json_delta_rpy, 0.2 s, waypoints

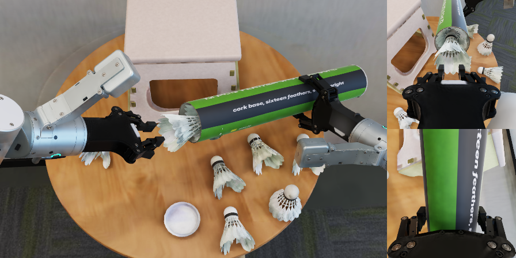R 642 -193 131, 75 56 -36, 48 -8 87, 67. L 509 79 227, 37 -67 -64, -88 -48 0, 23. Camera 157 4 859, 50 1 -87, 1 -100 -1

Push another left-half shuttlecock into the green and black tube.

{"right": {"rotation": {"roll": 0.0, "pitch": 0.1, "yaw": 0.0}, "grip": 0.38}, "left": {"position": {"x": 6.8, "y": -11.4, "z": -5.4}, "grip": 0.00}}
